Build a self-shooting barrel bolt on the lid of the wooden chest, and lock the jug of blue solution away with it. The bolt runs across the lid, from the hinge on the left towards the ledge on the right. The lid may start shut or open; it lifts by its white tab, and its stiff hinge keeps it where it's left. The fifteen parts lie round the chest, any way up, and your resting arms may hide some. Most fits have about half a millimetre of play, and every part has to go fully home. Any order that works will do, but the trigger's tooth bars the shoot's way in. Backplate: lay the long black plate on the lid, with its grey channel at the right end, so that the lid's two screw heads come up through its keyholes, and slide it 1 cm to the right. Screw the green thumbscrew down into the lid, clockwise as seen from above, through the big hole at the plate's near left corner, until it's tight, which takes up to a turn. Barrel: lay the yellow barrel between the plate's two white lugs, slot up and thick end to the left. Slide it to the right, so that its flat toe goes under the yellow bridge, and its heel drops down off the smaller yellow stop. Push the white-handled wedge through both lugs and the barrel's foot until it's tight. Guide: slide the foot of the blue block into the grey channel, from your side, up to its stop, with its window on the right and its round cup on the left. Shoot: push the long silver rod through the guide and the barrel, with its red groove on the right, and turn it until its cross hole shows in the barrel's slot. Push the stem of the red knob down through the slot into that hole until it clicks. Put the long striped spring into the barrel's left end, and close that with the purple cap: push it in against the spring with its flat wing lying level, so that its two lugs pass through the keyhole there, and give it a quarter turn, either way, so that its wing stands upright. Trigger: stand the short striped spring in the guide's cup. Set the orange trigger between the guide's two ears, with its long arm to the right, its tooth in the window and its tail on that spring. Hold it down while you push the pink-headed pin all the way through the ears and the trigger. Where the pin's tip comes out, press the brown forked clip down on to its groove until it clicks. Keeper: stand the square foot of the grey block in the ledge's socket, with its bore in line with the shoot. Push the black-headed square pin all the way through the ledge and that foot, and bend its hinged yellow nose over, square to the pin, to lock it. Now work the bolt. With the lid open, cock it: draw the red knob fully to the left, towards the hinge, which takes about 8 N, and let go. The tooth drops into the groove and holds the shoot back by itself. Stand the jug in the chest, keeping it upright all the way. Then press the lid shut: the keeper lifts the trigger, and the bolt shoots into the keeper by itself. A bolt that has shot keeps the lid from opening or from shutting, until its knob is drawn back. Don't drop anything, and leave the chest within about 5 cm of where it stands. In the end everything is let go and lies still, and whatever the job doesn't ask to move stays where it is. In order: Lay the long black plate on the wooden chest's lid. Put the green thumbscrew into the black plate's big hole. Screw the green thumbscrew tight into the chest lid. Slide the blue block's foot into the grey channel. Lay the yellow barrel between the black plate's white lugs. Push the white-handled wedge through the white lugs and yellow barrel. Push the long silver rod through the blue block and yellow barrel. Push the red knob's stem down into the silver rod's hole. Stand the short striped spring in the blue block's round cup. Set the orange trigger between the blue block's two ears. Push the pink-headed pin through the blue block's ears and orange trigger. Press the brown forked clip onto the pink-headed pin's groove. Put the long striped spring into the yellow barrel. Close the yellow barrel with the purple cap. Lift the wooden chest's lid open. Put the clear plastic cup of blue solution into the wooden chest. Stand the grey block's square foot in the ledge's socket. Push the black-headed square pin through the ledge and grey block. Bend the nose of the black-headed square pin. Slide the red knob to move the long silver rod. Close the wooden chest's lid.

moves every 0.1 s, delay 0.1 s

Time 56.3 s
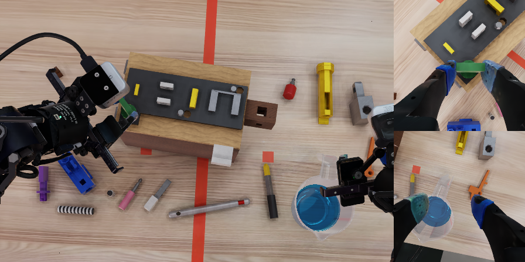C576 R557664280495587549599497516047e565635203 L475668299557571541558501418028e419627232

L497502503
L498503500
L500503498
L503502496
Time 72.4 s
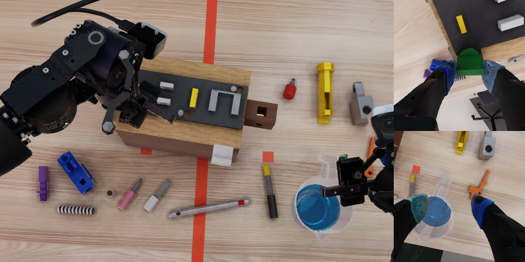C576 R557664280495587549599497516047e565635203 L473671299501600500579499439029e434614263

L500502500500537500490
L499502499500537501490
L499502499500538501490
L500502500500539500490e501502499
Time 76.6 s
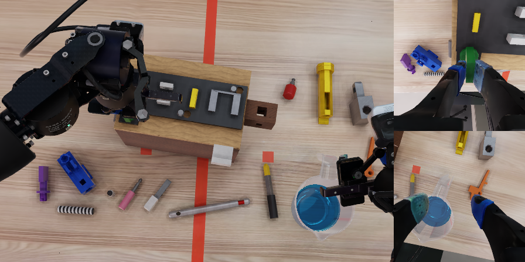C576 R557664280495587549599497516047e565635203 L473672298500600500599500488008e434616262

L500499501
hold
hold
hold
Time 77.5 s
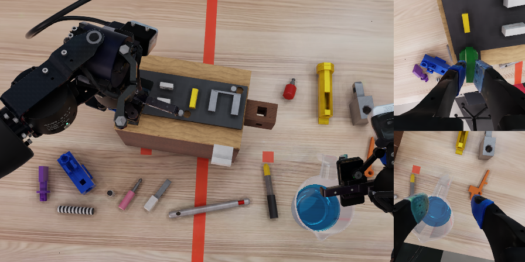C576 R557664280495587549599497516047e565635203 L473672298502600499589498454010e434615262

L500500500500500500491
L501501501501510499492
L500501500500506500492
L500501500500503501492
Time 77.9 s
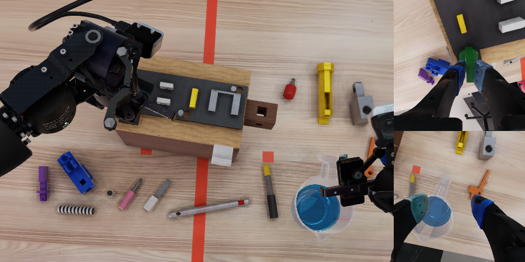C576 R557664280495587549599497516047e565635203 L474672298502600499590497456009e434615262

hold
L501500500501503500529
L501500500501503500529
L499490498499501500521
L497481497499500499500
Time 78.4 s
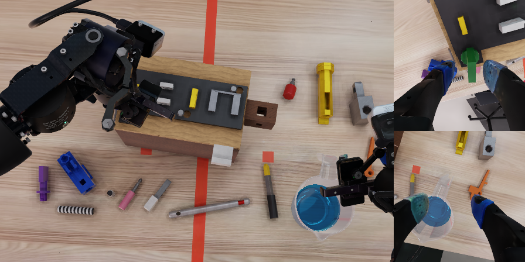C576 R557664280495587549599497516047e565635203 L473671299501600500588499453036e432614262

L485481501503503496500
L473488502506506493500
L465504496507505493510
L466518489507505494510
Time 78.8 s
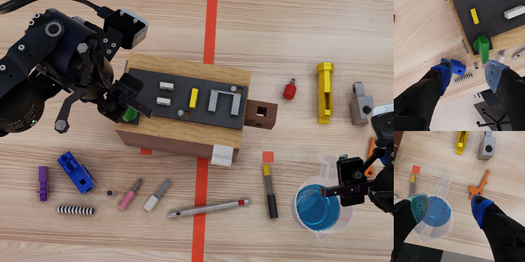C576 R557664280495587549599497516047e565635203 L466664301510599510583497445041e425611257

L472523483503504497506
L477526479503504497516
L482529479505506495515
L482529477503505497508
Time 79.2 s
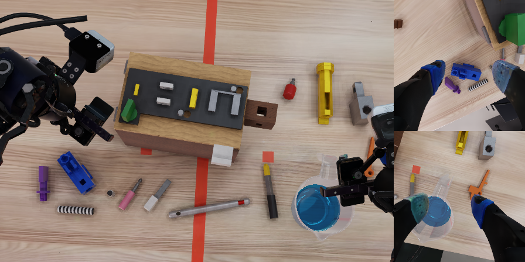C576 R557664280495587549599497516047e565635203 L457672297519596518577497437060e416611247

L481529475503505497514
L482530473505507495514
L484523477501503498508
L485522476500503498512
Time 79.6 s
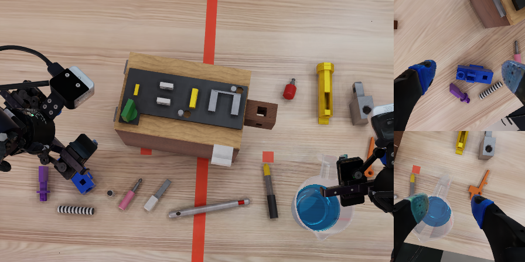C576 R557664280495587549599497516047e565635203 L450681290525594523572498431074e411610238

L488522479505506496511e494500480
L487519479501503499506e496502484
L487519479499501499507
L492517484502503497506
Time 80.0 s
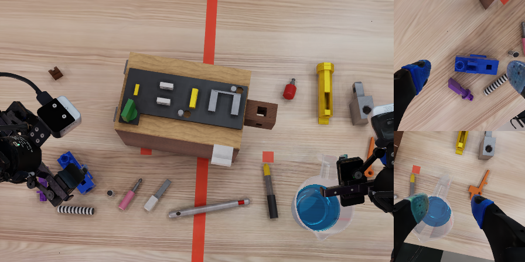C576 R557664280495587549599497516047e565635203 L448686287531591528567500426086e409610233

L488518482502503498500
L492514484
L493512486499501499500
L496511489500502498500
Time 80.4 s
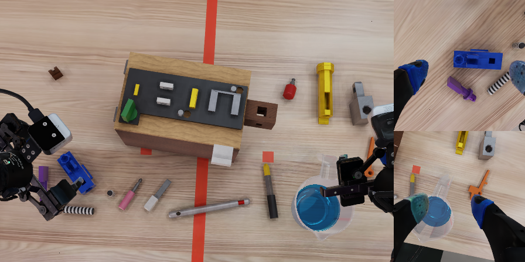C576 R557664280495587549599497516047e565635203 L446690283536588531564501423090e408609230

L494511488500502499500
L496510488
L496510489499501499500
L496510489500502499500
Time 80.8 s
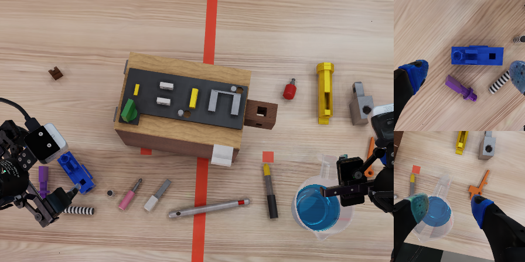C576 R557664280495587549599497516048e565635203 L444692281539586532562502421090e408610230

L496510489500502499500
L499508490
L499506493
L502503495
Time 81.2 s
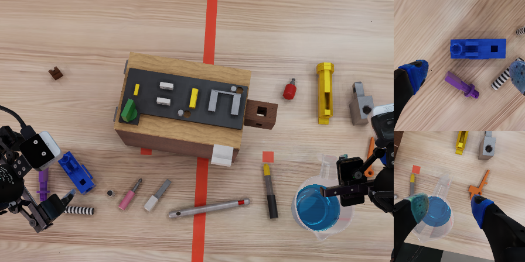C576 R557664280495587549599497516048e565635203 L442694280539586532560503420090e408610229

L502503494
L502503495
L501503495
L501502496
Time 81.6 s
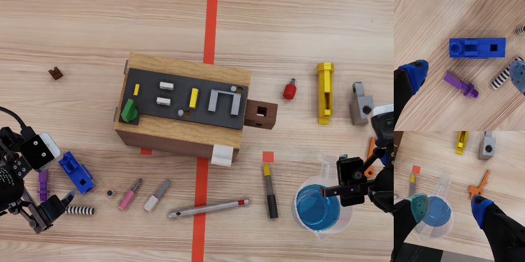C576 R557664280495587549599497516048e565635203 L442695279539586532560502420090e408610229

L501502497
hold
hold
hold
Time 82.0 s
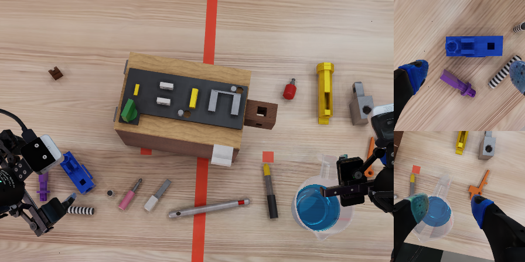C576 R557664280495587549599497516048e565635203 L443695279540586531560501420090e409611229

hold
L504506502500499500500
L507512503500498499500
L510516504
L510516505
L510516506
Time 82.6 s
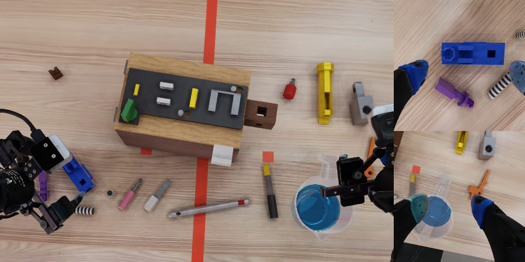C576 R557664280495587549599497516048e565635203 L446701280540586531561500421090e411615231

L510515507
L506509505e507513500
L503502504e504507497
L499500502500499500460
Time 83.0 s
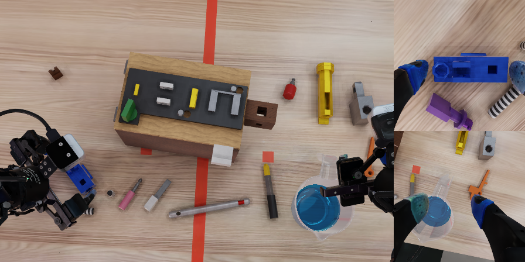C576 R557664280495587549599497516048e565635203 L449704282541585533561501421090e414619232

L498501499499500500460
L499500501500500500460
L499500501500500500460
L499500501500500500460
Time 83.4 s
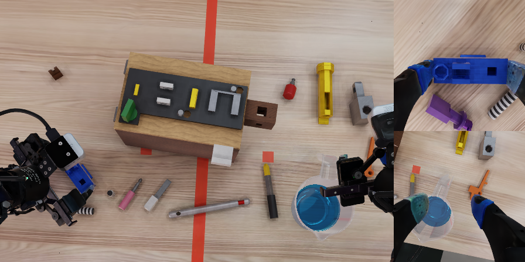C576 R557664280495587549599497516048e565635203 L449704281541585532561500421074e414620231

L499500501500499500460
L498492501
L498485500
L498480501
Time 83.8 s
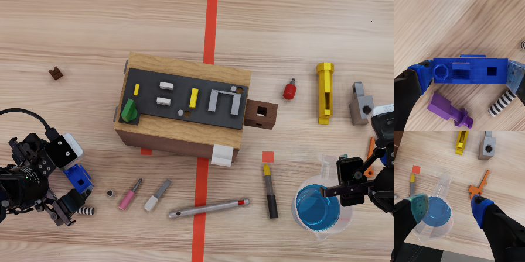C576 R557664280495587549599497516048e565635203 L448703281540586530561500421074e413618231

L498479502
L498486502
L498493502
L499497502
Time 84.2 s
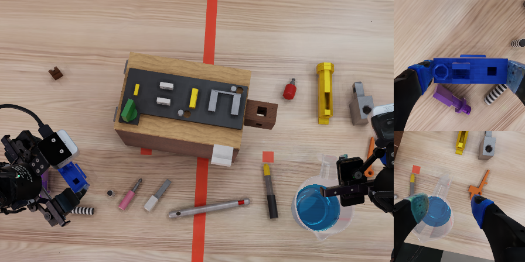C576 R557664280495587549599497516048e565635203 L447698281540587531561500421074e411615230

L500497502
L500497502
L500498502
L500498502
hold
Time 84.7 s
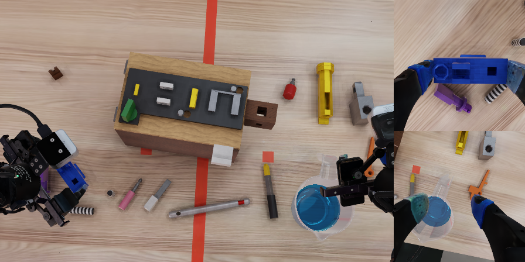C576 R557664280495587549599497516048e565635203 L447698281540586531562500421074e411615230

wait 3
L514496506499496500490
L527493512499492499490
L529492512500495496490
L531488506501495496490
L531485503501493498490
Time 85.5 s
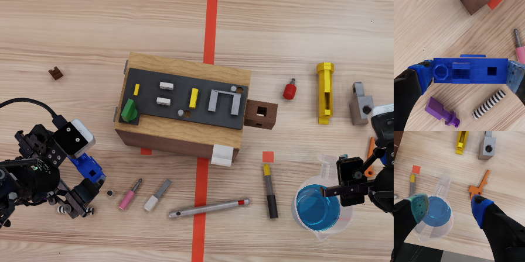C576 R557664280495587549599497516048e565635203 L455695284536587535570499429074e412617231

L528488499500497497490
L526486497501497498490
L525482497502494501490
L530478495502495500490
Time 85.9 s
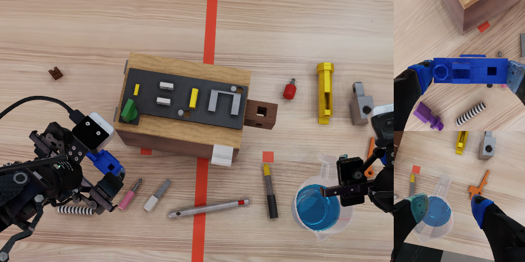C576 R557664280495587549599497516048e565635203 L465688285534585540576500435074e413619231

L528479494501495500490
L525480496501494500490
L524481498501494500490
L525481500501495499490
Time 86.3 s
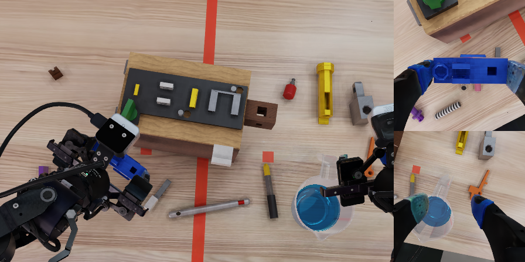C576 R557664280495587549599497516048e565635203 L473681282527586543583502444074e416622233

L526481502501495499490
L527481504501494498490e519520508
L530481506502495497490e523522507
L530482510503493495490
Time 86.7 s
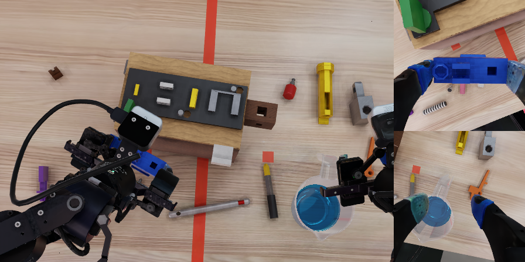C576 R557664280495587549599497516048e565635203 L482673284523584548588503453074e422627237

L529486508501494496490
L527486515503493497490
L528487518504492497490e536521507
L530494516501491497490e546526500
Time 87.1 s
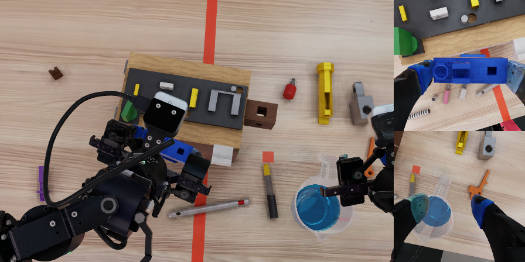C576 R557664280495587549599497516048e565635203 L491669289520583553593501463074e432634240

L531500512499490497490
L524504503497494498490
L521503501498495499490
L517504503498494501490e532510494
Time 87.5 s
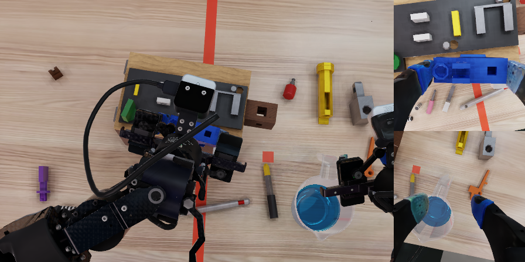C576 R557664280495587549599497516048e565635203 L499669293515583554596500473074e446640240

L519505500497495500490
L517504499497496499490
L511502499
L509501502500499500490e519505491
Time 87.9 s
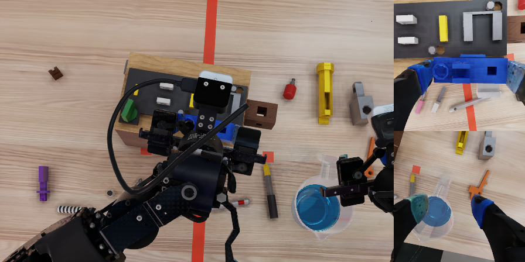C576 R557664280495587549599497516048e565635203 L504671293511584552598500479074e455642239

L507501504500498501490e521505489
L509503501
L509503501
L507501504499499500490
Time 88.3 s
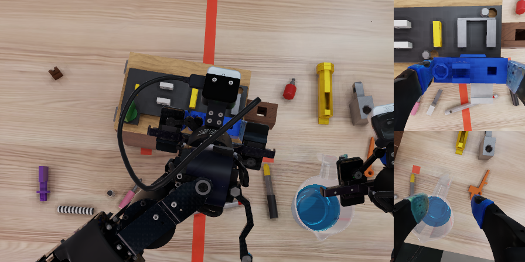C576 R557664280495587549599497516048e565635203 L506671295509584553598501481074e461643237

L506500503e516501494
L504499502e513502493
L504501498
L503501498
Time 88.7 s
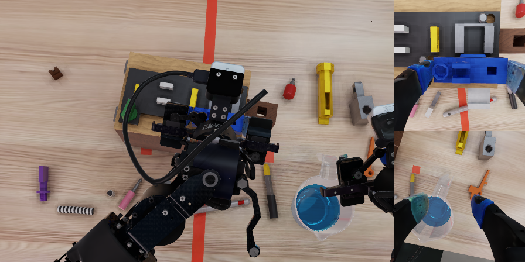C576 R557664280495587549599497516048e565635203 L507671296509585552598501482074e464643236

L502500499
hold
hold
hold
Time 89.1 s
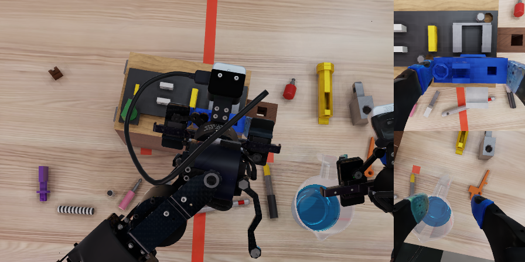C576 R557664280495587549599497516048e565635203 L508671296509585553598501482074e464644236

hold
hold
L499501500499500500490
L498502501498500500490
L498501501
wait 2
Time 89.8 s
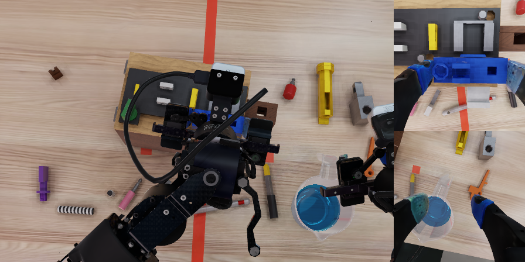C576 R557664280495587549599497516048e565635203 L507672296509585551598501482074e464643236

hold
L500499503
L501498505500500499490
L502497506
L501498506
L502498508
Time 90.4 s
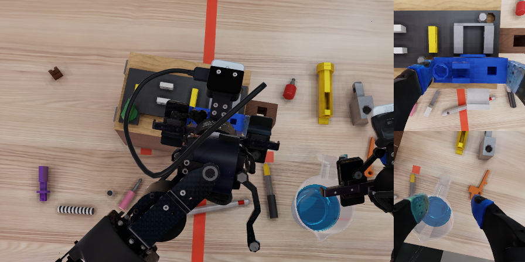C576 R557664280495587549599497516048e565635203 L507672297509586550598500482074e465643237

L502498509
L502498507
L501498507
L502498509
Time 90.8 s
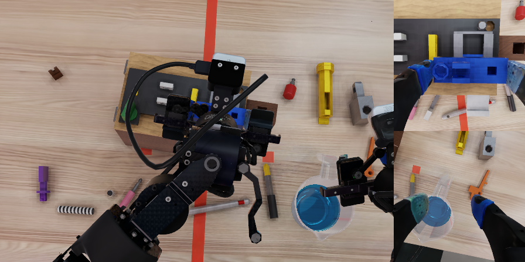C576 R557664280495587549599497516048e565635203 L508672299509586551598500482074e466643238

L502498507
L502498507
L502498508
L502498507
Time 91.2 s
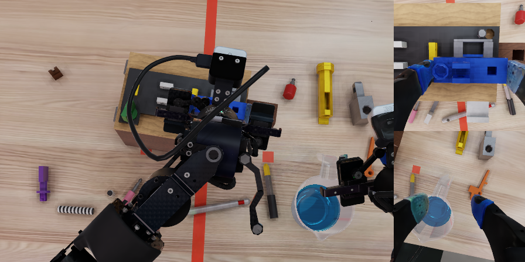C576 R557664280495587549599497516048e565635203 L508672301509586551598500482074e466642240

L502498507
L502498508
L501498507
L502498507
